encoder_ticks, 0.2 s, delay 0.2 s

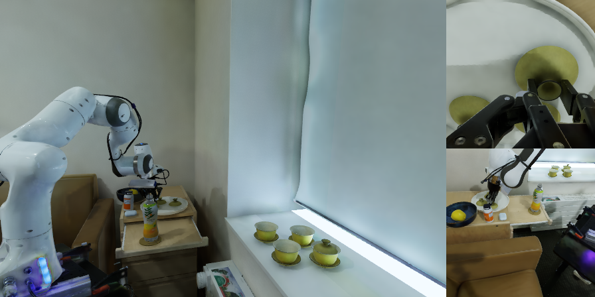R joints 19 50 8 -94 -19 158 11, 653 342 80, 23 11 -97, -46 89 -1, 28. Camera -204 -847 558, 77 62 -13, 62 -78 -1
2266,2618,2143,974,1836,3849,2171,28

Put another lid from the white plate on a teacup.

2263,2607,2146,964,1837,3846,2169,0
